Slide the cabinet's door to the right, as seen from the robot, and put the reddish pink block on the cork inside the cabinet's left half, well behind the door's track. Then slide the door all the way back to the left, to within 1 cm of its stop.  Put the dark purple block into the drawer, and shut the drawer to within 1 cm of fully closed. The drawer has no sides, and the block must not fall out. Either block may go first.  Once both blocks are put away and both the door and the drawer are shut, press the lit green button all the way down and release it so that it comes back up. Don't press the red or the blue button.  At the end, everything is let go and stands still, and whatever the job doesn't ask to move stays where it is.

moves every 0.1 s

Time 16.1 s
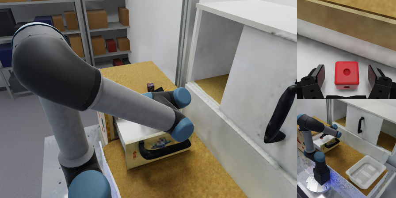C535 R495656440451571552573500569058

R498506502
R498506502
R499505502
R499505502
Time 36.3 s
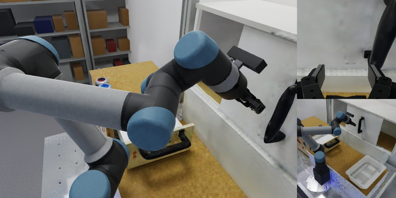C535 R574583362570565529537501407058

R516479452501501494500
R510485469501501496500
R506489481
R503492490
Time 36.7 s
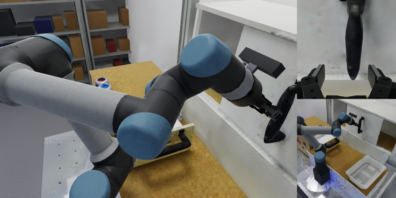C535 R577579354573562529537501407058

R501494495
R501495497
R501496498
R500496499
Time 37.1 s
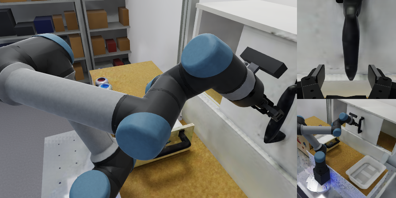C535 R578579352573562529537501407058

R500497499
hold
hold
hold
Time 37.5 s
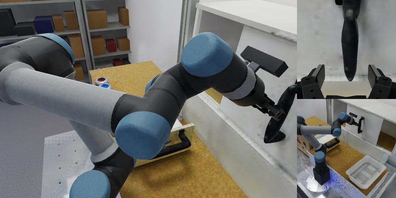C535 R578578352573562529537500407058

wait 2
R504504503
R509508504
R513511506
R517514507
R517516507
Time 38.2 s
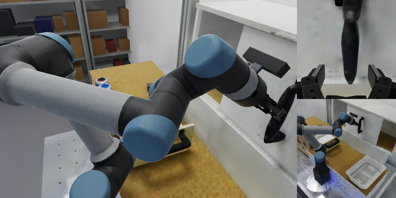C535 R580579353574561529537500407058

R518517508
R518518508
R518518508
R519518508
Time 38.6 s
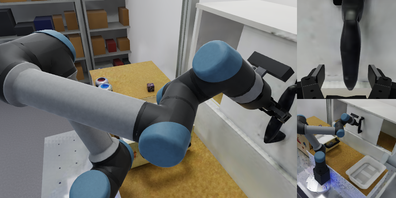C535 R585582355574561529537500407058

R518518508
R516517509
R514516510
R509513512
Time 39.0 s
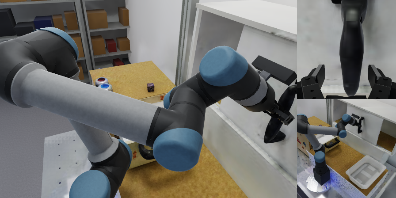C535 R589585357574561529537500407058

R505511513
R500509517
R496507519
R494506522
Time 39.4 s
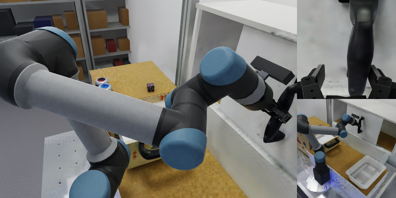C535 R589587360574561529537500407058

R492505523
R491504524
R490503525
R491503523
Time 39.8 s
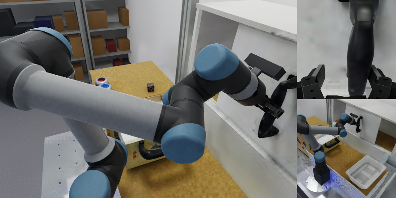C535 R587587365574561529536500407058

R490503523
R490503523
R490503524
R490503525
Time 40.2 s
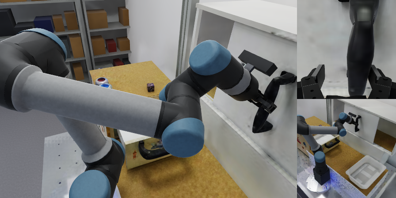C535 R585587371574561529536500407058

R490503525
R490503525
R490503523
R490503523
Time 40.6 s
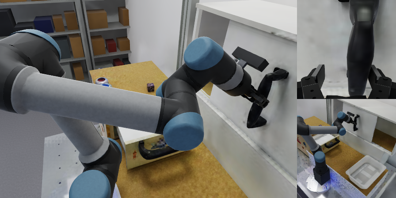C535 R583587376574561529536500407058

R490503523
R490503524
R490503525
R490503525
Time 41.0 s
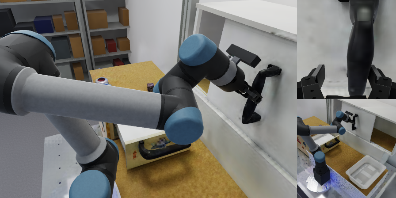C535 R581586381574561529536500407058

R490503525
R491503523
R491503523
R491502523
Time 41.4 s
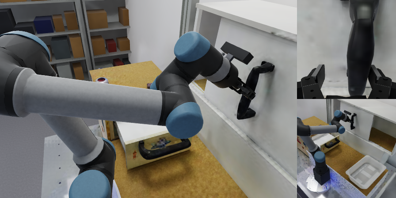C535 R579587387573561529536500407058

R491502524
R491501524
R491501525
R491501525
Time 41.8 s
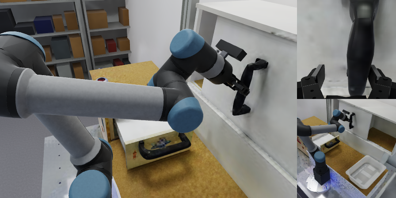C535 R576587392573561529536500407058

R492501523
R492501523
R492501523
R491501524
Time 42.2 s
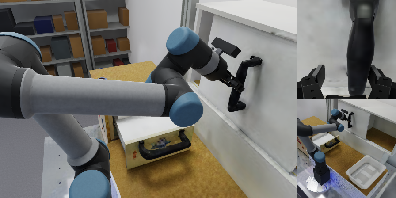C535 R574587397573562529536500407058

R491501525
R491501525
R491501525
R491501523
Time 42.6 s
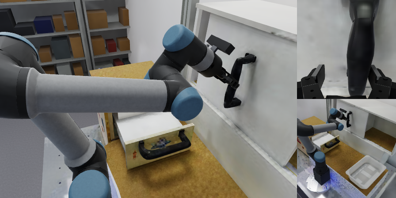C535 R572587403573562529536500407058

R491501523
R491501524
R491501524
R491501525
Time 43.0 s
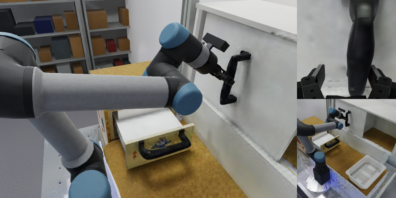C535 R570587408573562529536500407058

R491501525
R491501525
R491501523
R493501520
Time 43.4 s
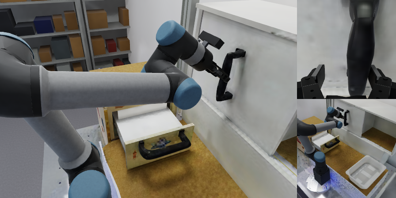C535 R568587413573562529536500407058

R494501517
R495501514
R496501511
R497501509
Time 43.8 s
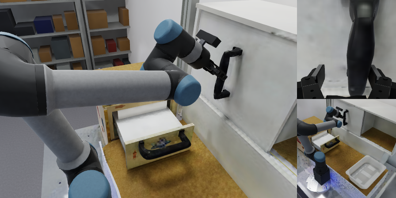C535 R567587416573562529536500407058

R498501507
R498501506
R499501505
R494501501
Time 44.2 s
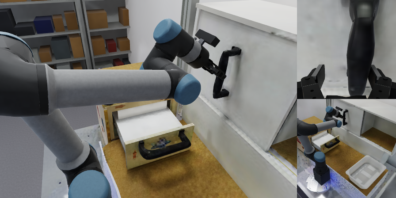C535 R566586417573562529536500407058

R489500497
R484500493
R480500491
R479501490
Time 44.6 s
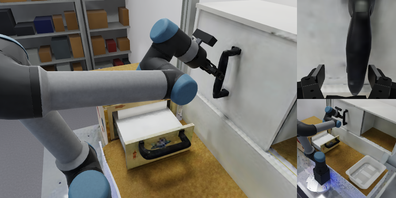C535 R563586416574561529537500407058

R482502491
R483502492
R484501492
R488501494
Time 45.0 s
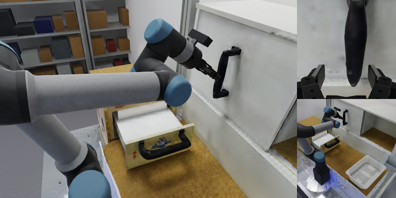C535 R559585414574561529537500407058

R488500494
R488499494
R490499495
R489497495
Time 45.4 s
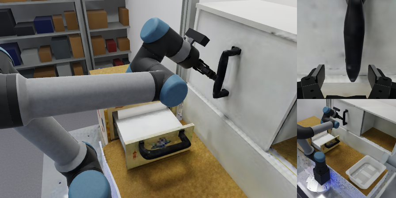C535 R557584413574561529537500407058

R489495495
R487492495
R486489494
R485486494
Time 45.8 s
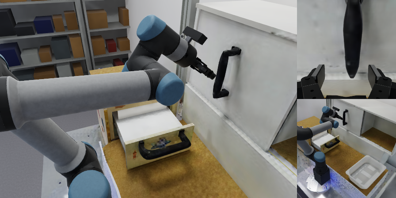C535 R554582411573561529537500407058

R486485495
R490488497
R493492498
R496495499
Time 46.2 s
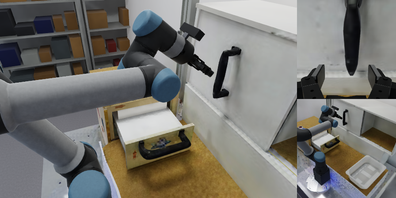C535 R551579410573562529537500407058

R498497500
R499499500
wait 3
R498501506498497501500
R493505521494490503500
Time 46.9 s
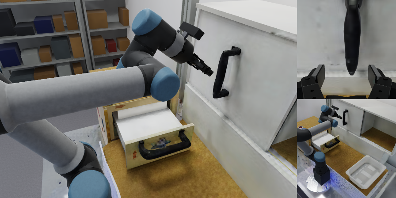C535 R551579411573562529537500407058

R484511543488480507500
R472518568482467511500
R456525590477455515500
R438530605473445518500
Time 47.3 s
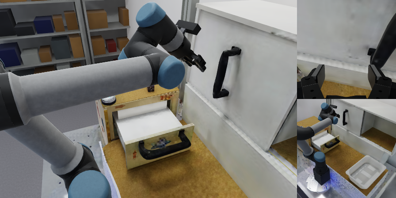C535 R547581422563569535553494416058

R447525584479455514500
R433527586479450515500
R422527585480447515500
R410527585480444516500
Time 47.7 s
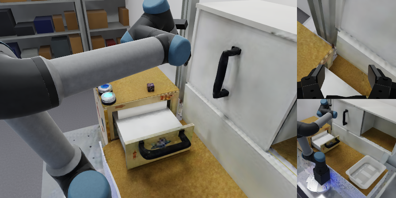C535 R532588444537584541584489447058

R404526579481444516500
R410522566484450515500
R428517548488461512500
R451511530493474508500
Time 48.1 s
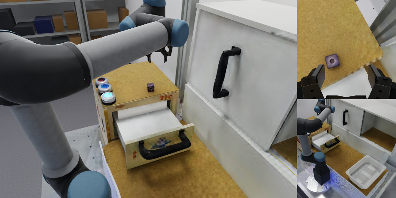C535 R510593462508593537599496490058

R471507517496485505500
R485505509498492503500
R494503505499496501500
R498503503
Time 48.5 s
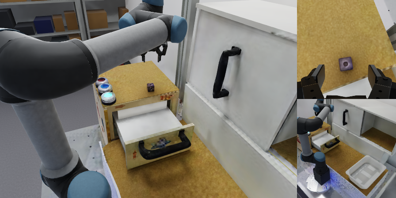C535 R503595466500594534600500502058

R499502502
R500502501
hold
hold
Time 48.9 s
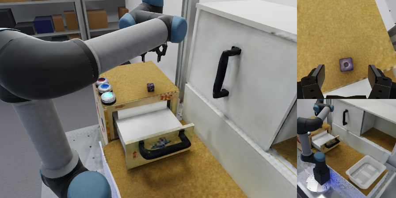C535 R502595466499594534600500504058

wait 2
R501518502494499500500
R501558505480494499500
R500596507467489497500
R498604505463486497500
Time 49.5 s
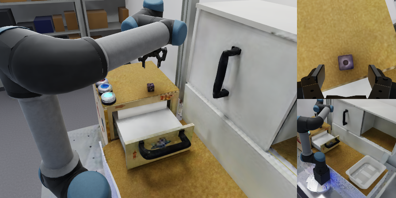C535 R503606467499598522600500507058

R497583503470488497500
R497554501480492498500
R498529500489495499500
R499514500495498499500
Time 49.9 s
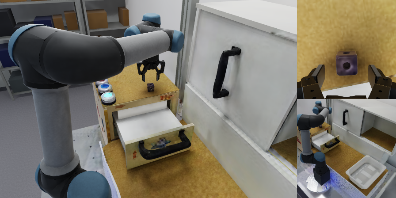C535 R502622468499600502599500515058

R500506500
R500502500
hold
hold
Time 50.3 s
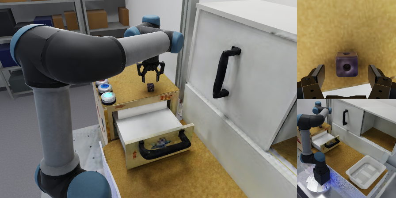C535 R502624468500600500599500516058

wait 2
R500503500
R500507500
R500511499500499500500
R500514499
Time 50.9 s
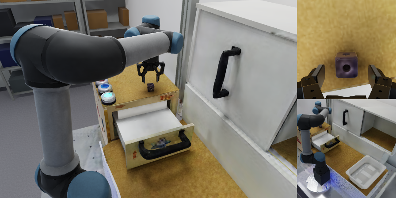C535 R502624468500600500599500516058

R500515499
R500515499
R500514499
R500513499500499500500
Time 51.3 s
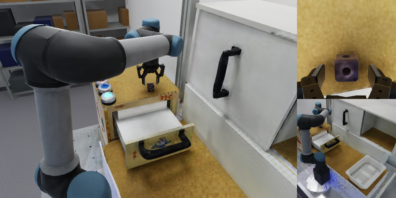C535 R502627468500600500599500517058

R500512499
R500511499
R500510498499498501500
R500510498
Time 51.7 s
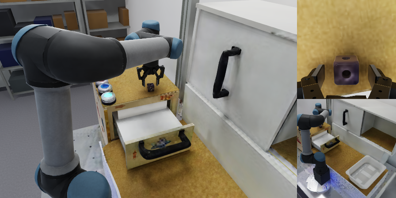C535 R502629468500600500598500518058

R500509498
R500509498
R500508499
R500508499
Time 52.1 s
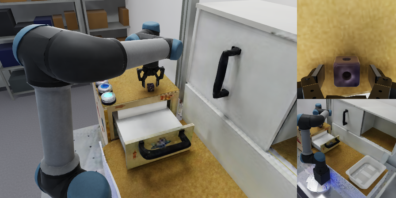C535 R502631468500600500598500519058

R501507499
R501507499
R500507499
R500507499
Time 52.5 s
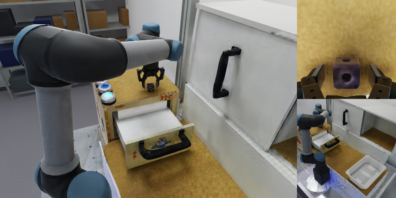C535 R502632468500600500598500519058

R500507498
R500507498
R500507498
R501507499
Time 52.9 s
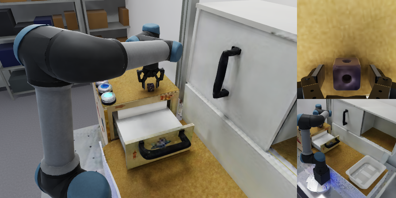C535 R502633468500600500598500519058

R501506499
R501505499
R501504499
R501504499
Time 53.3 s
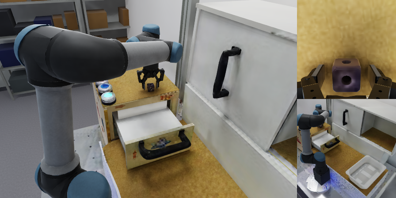C535 R502634468500600500598500519058

R500503499
R500502499
hold
hold
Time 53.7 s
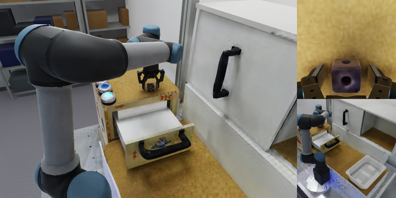C535 R502634468499600499598501519058

hold
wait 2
R500499500501499499460
R500499500501499499460
R500499500501499499460
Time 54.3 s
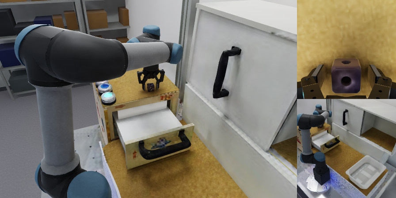C535 R502635468500600500598500519052

hold
R500498500500500500460
R500498500500500500467
R500499500500500500468
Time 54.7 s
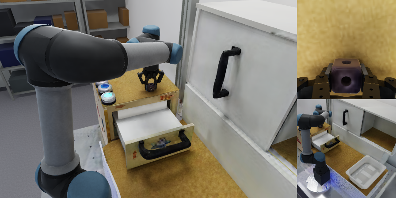C535 R502634468500600500598500519032

R500499500500500500468
R501494497500500500468
R502489494
R504485490
R505482488
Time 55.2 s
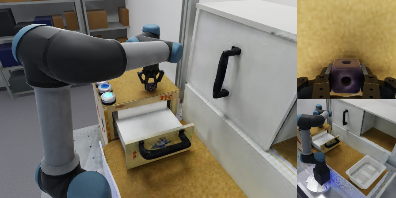C535 R502633466500600500598500520032

R506480487
R506481488
R506481488
R507481488
